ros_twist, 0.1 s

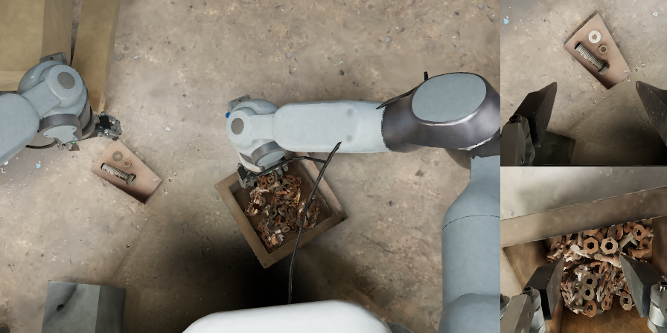R 368 -36 93, -12 -6 -99, 30 -95 2, 50. L 452 275 211, 1 0 -100, 16 -99 0, 69. Camera 107 20 1450, 21 -2 -98, -10 -99 0

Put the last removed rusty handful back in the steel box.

right_twist: {linear: {x: -0.009, y: -0.097, z: 0.203}, angular: {x: 0.00, y: 0.00, z: 0.00}}
right_gripper: {position: 0.051}
left_twist: {linear: {x: 0.000, y: 0.000, z: 0.000}, angular: {x: 0.00, y: 0.00, z: 0.00}}
left_gripper: {position: 0.070}
